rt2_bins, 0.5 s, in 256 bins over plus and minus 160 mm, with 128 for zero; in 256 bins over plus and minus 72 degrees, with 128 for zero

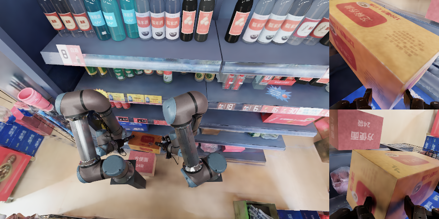R 250 59 -491, 46 60 -65, -4 75 66, 55. L 315 304 -487, 59 -59 -55, 2 69 -73, 54. Camera -196 -11 729, 55 1 -83, -2 -100 -2

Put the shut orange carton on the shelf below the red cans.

0 138 101 146 127 130 128 98 137 102 146 130 129 126 98
